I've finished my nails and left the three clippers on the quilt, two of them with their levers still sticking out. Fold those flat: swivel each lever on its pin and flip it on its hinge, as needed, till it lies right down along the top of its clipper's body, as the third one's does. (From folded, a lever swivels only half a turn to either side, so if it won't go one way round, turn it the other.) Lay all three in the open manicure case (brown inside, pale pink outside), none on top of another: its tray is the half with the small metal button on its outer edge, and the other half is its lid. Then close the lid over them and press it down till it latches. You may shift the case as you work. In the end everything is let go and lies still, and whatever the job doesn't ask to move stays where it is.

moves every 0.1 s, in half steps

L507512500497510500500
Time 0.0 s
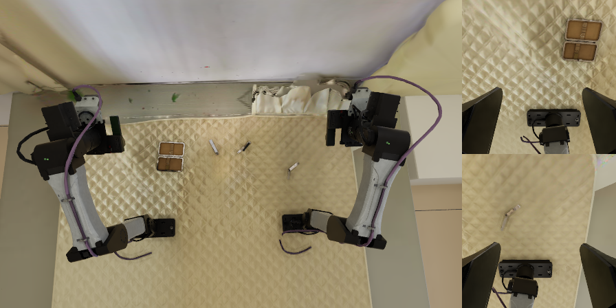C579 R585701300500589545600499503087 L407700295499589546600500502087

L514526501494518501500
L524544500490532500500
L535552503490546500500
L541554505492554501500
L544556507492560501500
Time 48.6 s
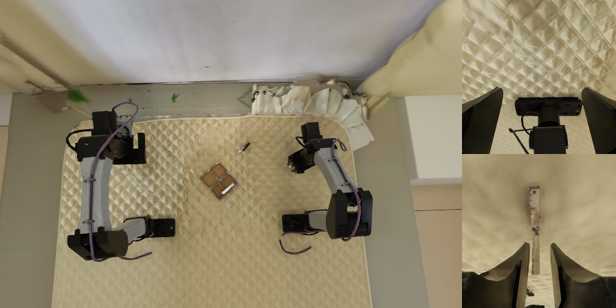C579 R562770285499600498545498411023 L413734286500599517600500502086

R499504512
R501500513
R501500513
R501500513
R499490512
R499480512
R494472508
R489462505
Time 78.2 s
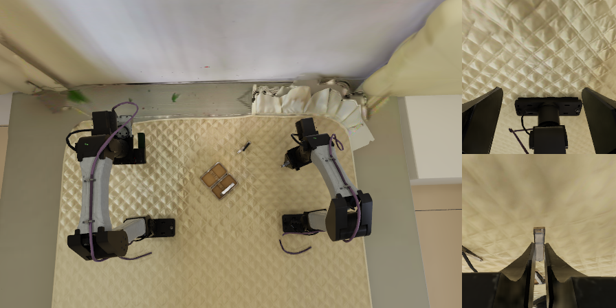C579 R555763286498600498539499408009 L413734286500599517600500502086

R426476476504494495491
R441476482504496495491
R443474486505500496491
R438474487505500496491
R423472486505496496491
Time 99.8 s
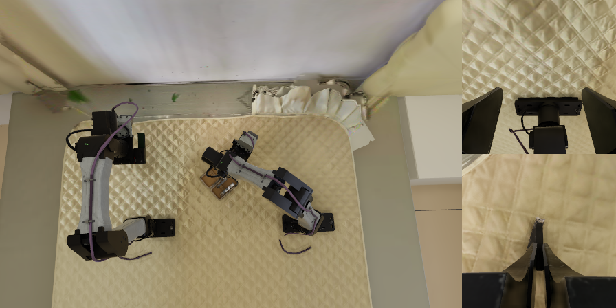C579 R517769307546557568583499444006 L413734286500599517600500502086

R488518486456498530494
R484524481450496531494
R483522480448496531494
R483520480445494532494
R481518479444494533494
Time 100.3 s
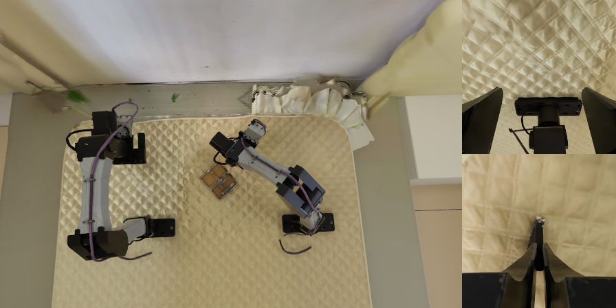C579 R518767309536577553582501443006 L413734286500599517600500502086

R479516477444494533494
R478514476444494533494
R478512476444492533494
R478510476444492533494
R481510479446490530494
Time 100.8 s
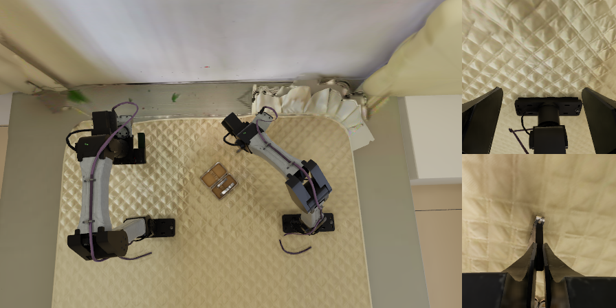C579 R518766310518593531582503443006 L413734286500599517600500502086

R488512486450492525494
R494514488453492520494
R492514487461492516494
R492514487465492514494
R492512487468492514494
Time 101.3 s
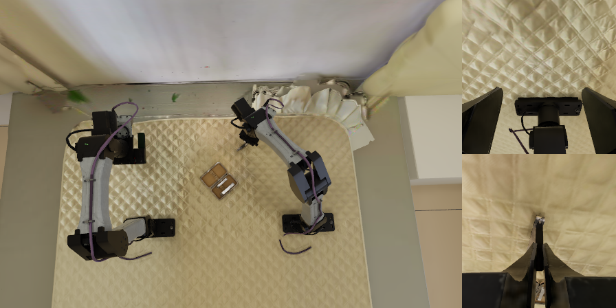C579 R519766312507599513582502443006 L413734286500599517600500502086

R494512491471494513494
R493514490472494512494
R489514485476496510494
R483516480480496507494
R481516479484496505494
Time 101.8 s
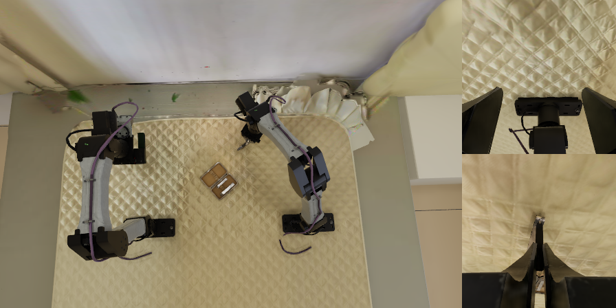C579 R519766313502600506583501444006 L413734286500599517600500502086

R484516481485496504494
R485516484486496502494
R486516485486498502494
R486516485486498502494
R488516486486498502494
R486516485486498502494
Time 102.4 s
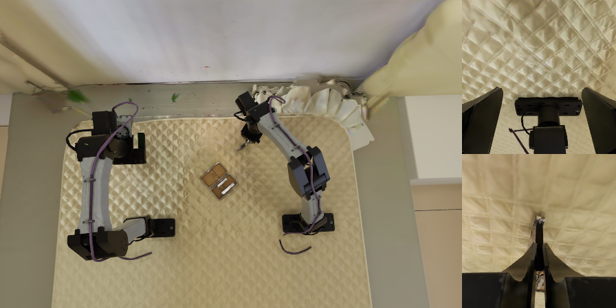C579 R519766312502600505583501444006 L413734286500599517600500502086

R486516485487498501494
R486516485489498502494
R488516486489498502494
R488516486488498503494
R488516486488498503494
R488516486489498502494
R488516486487498501494
R488516486487498501494
R488516486489498502494
R488516486488498503494
R488516486488498503494
R488516486489498502494
R486516485489498502494
R486516485489498502494
R488516486489498502494
R488516486489498502494
R488516486488498503494
R489516487488498503494
R488516486489498502494
R485520484489498502494
R484522481489498502494
R483524480489498502494
R479526475489498502494
R477526473489498502494
R477526471488498503494
R479526475488500503494
R481524479489500502494
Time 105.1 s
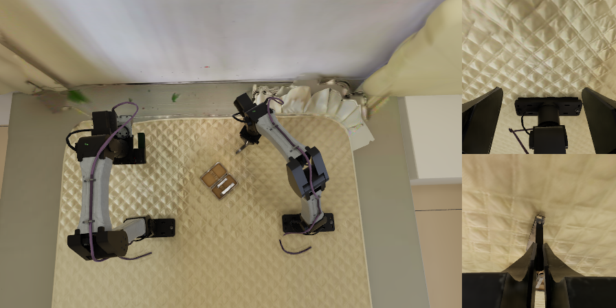C579 R518767311502600504584501446006 L413734286500599517600500502086

R483522483489502502494
R483522483489502502494
R484522481489502502494
R484522481489500502494
R484522481489500502494
R484522481489500502494
R483522483489500502494
R483522483489500502494
R483522483489500502494
R484522481489500502494
R484522481489500502494
R485522484490502503494
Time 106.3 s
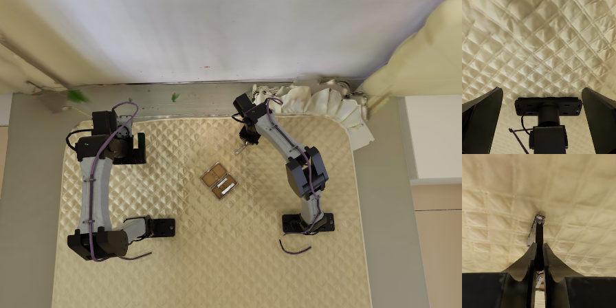C579 R517767311502600503584500446006 L413734286500599517600500502086

R486520485490502503494
R486520485490502503494
R491520486492500501494
R491520486492500501494
R491520486492500501494
R491520486492500501494
R492520487492500501494
R491520486492500501494
R491520489493500500494
R491520489493500500494
R492520487493500500494
R494524491493500500494
R498528493493500500494
R498528493493482500494
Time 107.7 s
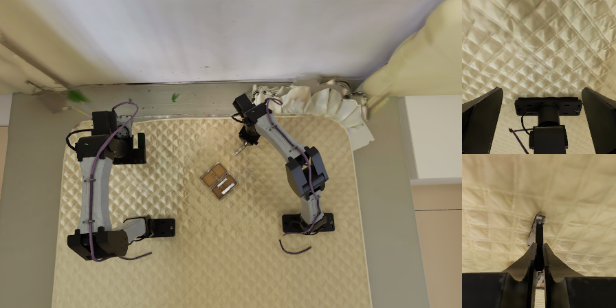C579 R517767310501600503584501446006 L413734286500599517600500502086

R496528492493464500494
R496528492491428499494
R496528492492400497494
R496526492492380497494
R496528492495370496494
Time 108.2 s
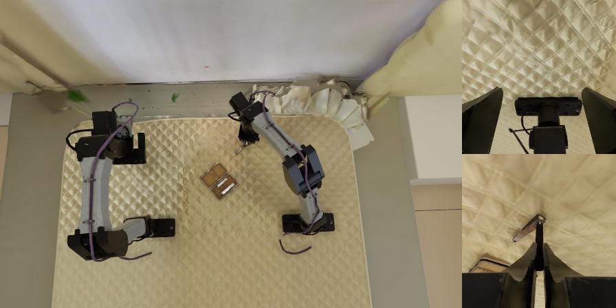C579 R516767310500600502599500488006 L413734286500599517600500502086

R498528493495366496494
R498528493494362495494
R498528493494362495494
R498528493494362495494
R498528493494362495494
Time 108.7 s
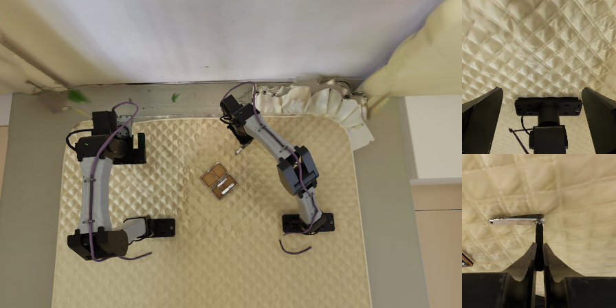C579 R515767310499600503578499563006 L413734286500599517600500502086

R499528494494362495494
R499528494494360495494
R500528493494360495494
R500528493494362495494
R502528494494362495494
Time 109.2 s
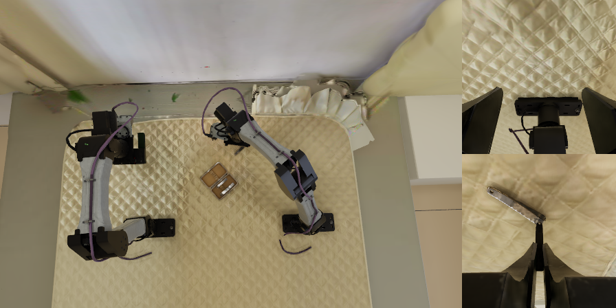C579 R514767310500600502507498600006 L413734286500599517600500502086

R502528494494362495494
R502528494494362495494
R501528496494382495494
R501528496494400495494
R500528493492434497494
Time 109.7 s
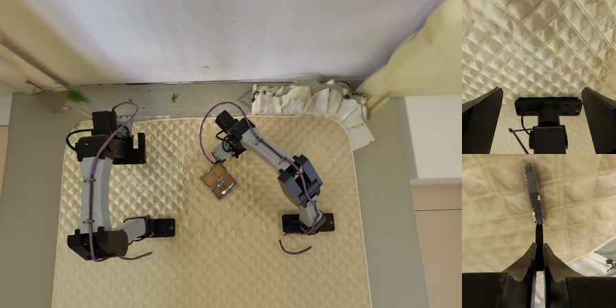C579 R515767309500600502441499581006 L413734286500599517600500502086

R502528494494458498494
R502528494494478498494
R502528494494486498494
R500526493494492498494
R502528494496494499494
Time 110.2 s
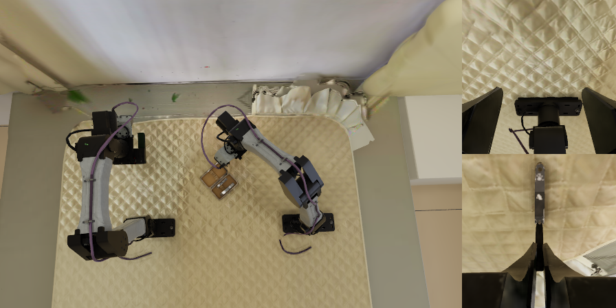C579 R515767309500600501432499573006 L413734286500599517600500502086

R502528494496496499494
R502526494496496499494
R500526493499496494494
R498526493503496490494
R498524493510496483494
R496522492515498479494
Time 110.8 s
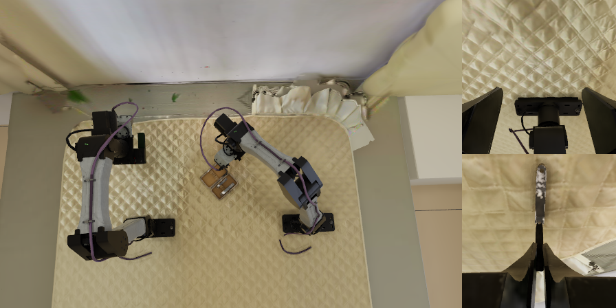C579 R514767308505600505430499571006 L413734286500599517600500502086

R495522494519500474494
R495520494522502474494
R498520496523504472494
R498518496523504475494
R500516497521504478494
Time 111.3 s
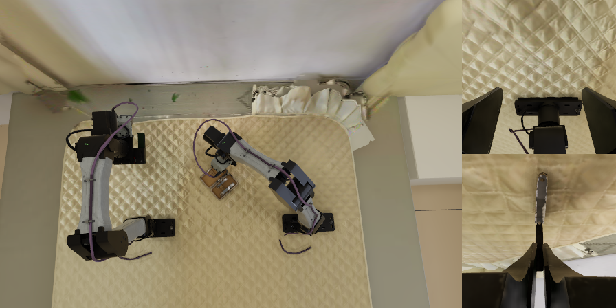C579 R513768307520596519429501570006 L413734286500599517600500502086

R500516497520504480494
R501516498512504487494
R502516501507504490494
R503516502504504495516
R503516502501504496516
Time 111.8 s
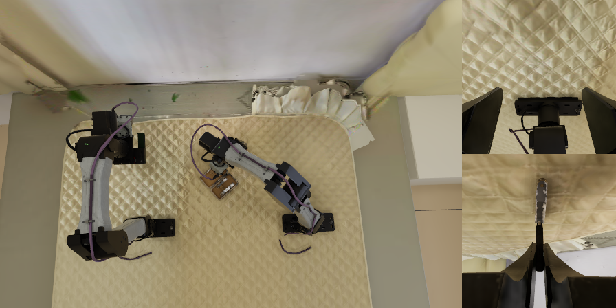C579 R512768306525594525429500571014 L413734286500599517600500502086

R503516502501502496514
R503512502
R500508503
R502508504
R502508504
R502496504
R502484504
R505466506502504497500
R507448510502504497500
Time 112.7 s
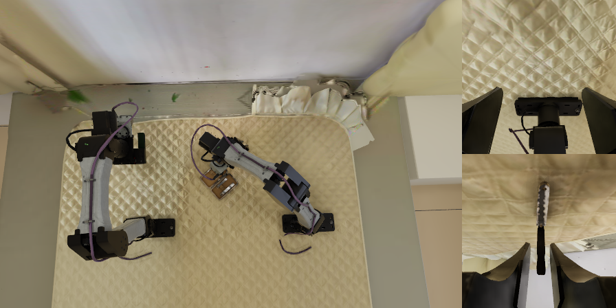C579 R512768306526594524429501571021 L413734286500599517600500502086

R511440513502506497500
R516440512502506497500
R519452509502506497500
R520462507502506497500
R515466506
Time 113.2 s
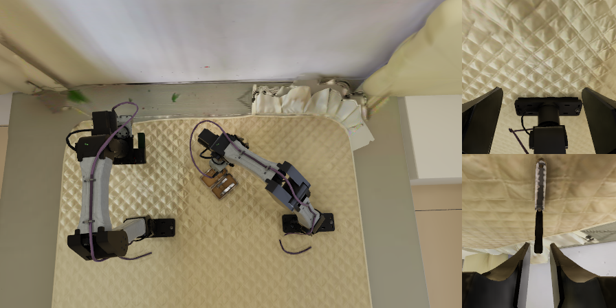C579 R513764307527594523430503571021 L413734286500599517600500502086

R510466507
R509466509
R507470508
R508474506
R507474508
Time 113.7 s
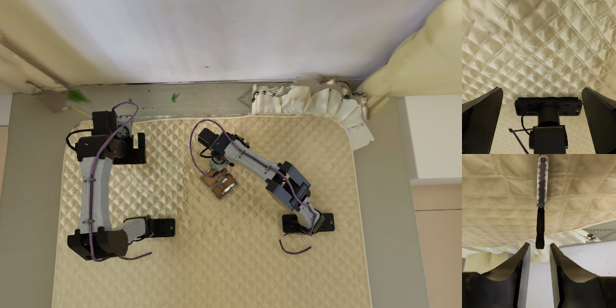C579 R513763307528593522431503572021 L413734286500599517600500502086

R507474508
R507474508
R505474506
R505474506
R505474506
R505474506
R505474506
R504476508
R502482507
R504488505
